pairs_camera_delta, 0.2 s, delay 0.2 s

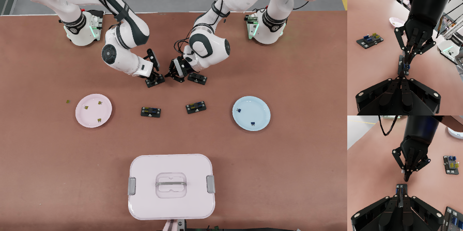R -87 -204 1111, 43 5 90, 39 89 -24, 10. L -31 -208 1126, -74 22 64, -36 -93 -10, 0. Camera 1034, -2 -35 -94

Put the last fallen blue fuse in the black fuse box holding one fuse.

R: position x=-11 y=-6 z=-9 rotation rx=-0.8 ry=-0.8 rz=+0.8 grip=-1 | L: position x=-3 y=+1 z=-3 rotation rx=-0.2 ry=-0.1 rz=+0.3 grip=-1
